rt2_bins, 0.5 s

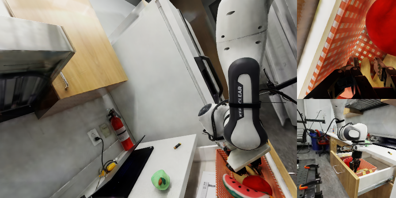R 455 -65 -126, -17 -14 -97, 83 52 -22, 28. Camera 361 455 378, 63 -77 -8, -72 -54 -44

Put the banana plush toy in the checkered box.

0 135 135 185 129 126 128 39
